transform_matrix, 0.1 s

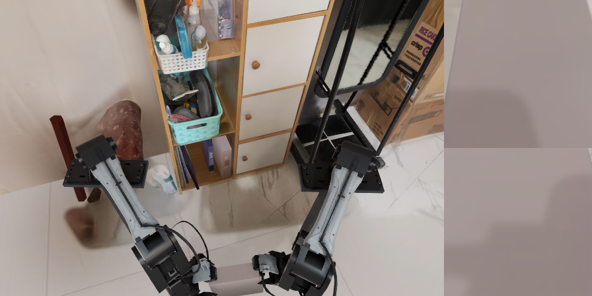R -144 -132 107, -8 68 -73, 99 12 0, 50. L -160 33 100, 10 -78 -62, -99 -13 0, 94. Camera -440 -9 1206, 61 1 -80, 2 -100 0
right matrix: -0.088 0.993 -0.079 -0.144 0.728 0.118 0.675 -0.132 0.680 0.002 -0.733 0.107; gripper: 0.050
left matrix: 0.082 -0.991 0.104 -0.160 -0.613 -0.133 -0.779 0.033 0.786 0.000 -0.619 0.100; gripper: 0.094

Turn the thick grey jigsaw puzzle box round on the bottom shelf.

right matrix: -0.072 0.996 -0.043 -0.142 0.678 0.081 0.731 -0.121 0.732 0.024 -0.681 0.121; gripper: 0.008
left matrix: 0.085 -0.990 0.108 -0.162 -0.604 -0.138 -0.785 0.030 0.792 0.001 -0.610 0.102; gripper: 0.095
